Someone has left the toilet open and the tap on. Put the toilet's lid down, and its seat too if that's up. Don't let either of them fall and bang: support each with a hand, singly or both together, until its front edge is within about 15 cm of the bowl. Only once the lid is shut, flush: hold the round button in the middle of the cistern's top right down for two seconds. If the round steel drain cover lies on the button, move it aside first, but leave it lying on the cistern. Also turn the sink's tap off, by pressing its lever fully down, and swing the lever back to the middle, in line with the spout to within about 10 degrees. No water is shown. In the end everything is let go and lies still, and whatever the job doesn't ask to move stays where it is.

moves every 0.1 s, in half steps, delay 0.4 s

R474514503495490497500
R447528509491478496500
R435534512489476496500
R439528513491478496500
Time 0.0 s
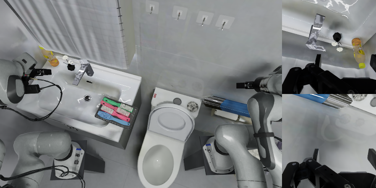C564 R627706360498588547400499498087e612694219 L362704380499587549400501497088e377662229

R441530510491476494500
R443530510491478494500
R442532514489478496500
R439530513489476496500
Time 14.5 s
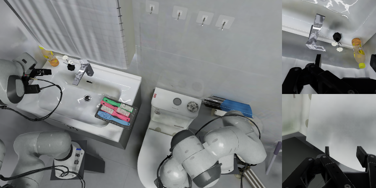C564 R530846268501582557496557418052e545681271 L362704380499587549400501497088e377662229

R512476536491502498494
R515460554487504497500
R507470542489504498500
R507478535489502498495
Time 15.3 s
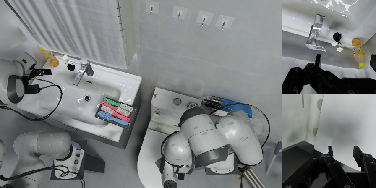C564 R536833286507588547493547412041e551665288 L362704380499587549400501497088e377662229

R510476537491504498495
R514460556487506497500
R508470539489502498500
R507476531491502498494
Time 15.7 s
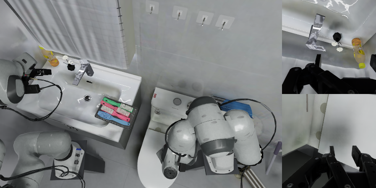C564 R538827295510591541491542410036e557658295 L362704380499587549400501497088e377662229

R509474535491504498494
R512460559487506497500
R509470541490502500500
R509476533491502498495 L504518520504510499500
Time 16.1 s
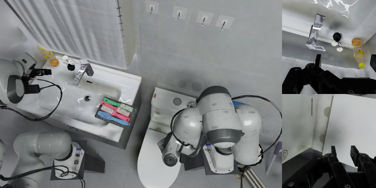C564 R541821304513593535489536407031e564652302 L362704380499587549400501497088e377662229

R507472533491504498495 L509534541508520498500
R510458559487506497500 L512548557511524496500
R508470539490502500500 L506530538507514496500
R509478531491502498495 L505524532505514497500
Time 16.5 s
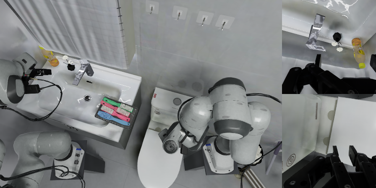C564 R543815313515595529487531406025e573646307 L362704380500587549400501498088e376661230

R506474540491504498495 L506530538508520498500
R509460563487506499500 L512546555511524496500
R506474540492502500500 L508532539507514496500
R507490535494500501495 L507524533505514497500
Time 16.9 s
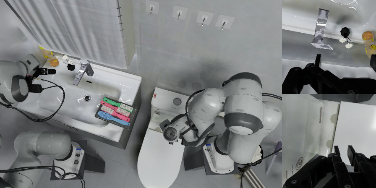C564 R546808322518596522484525404020e582642309 L363711388508584554401502511088e369656236

R506498550496502503495 L506528538508518498500
R510494578493504506500 L510546555511524496500
R504494548 L508530539507514496500
R500502539 L505522534505514497500
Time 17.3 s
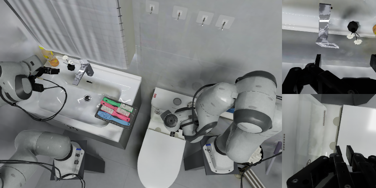C564 R548803331520597516482520404015e590639310 L365718396516581557403503524088e361651244

R502508551499500504500 L504526536508520498500
R511514580500500508500 L509546553509524496500
R507512554497500507500 L509530541507514496500
R505512542499500504493 L506524538505512497500
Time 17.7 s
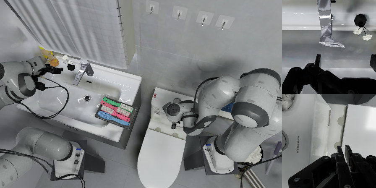C564 R551802342518598512480516403010e591639313 L367725404525577558407503536088e352647255

R501510553499500506493 L504532538508518498500
R508514578500500508495 L511548553509522496500
R507514552499498506500 L509530541507512496500
R503512544499498504500e501512535 L509526533504508499494
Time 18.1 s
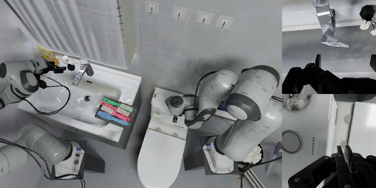C564 R553804353515598511478514403009e591641319 L368731412533574558412502548088e342646267

R503512553e502514538 L511534532504506499494
R516516574499500504490 L521544543504506499500
R506514550 L516530536
R500510531 L509522523500502500493
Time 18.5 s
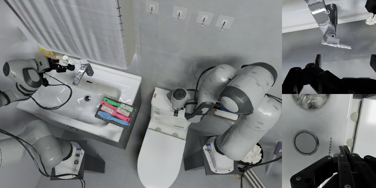C564 R555806364512599510478513403003e590643325 L370738420541571558418501557087e333648280

R503508532 L506520517500502500493
R506510540 L512522518500502500495
R505512532 L512514518
R501508522 L505512513
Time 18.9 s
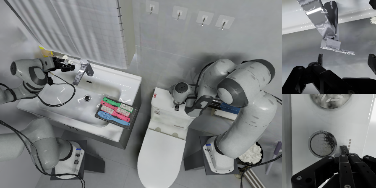C564 R558808374510599510477512403000e590646332 L374745426543569557420500560080e329650291

R500506518 L502512510
R502506518 L504510509
R500506518 L504510509
R500506518 L502508510
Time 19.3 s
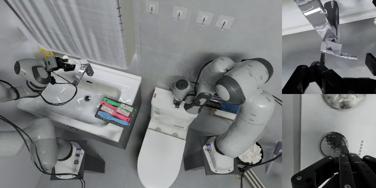C564 R560810380510599510478512403000e590648335 L376748429544569557421500561074e328651296

R500506518 L504510509
R499506513 L504506507
R497504507 L501502504
R495502503
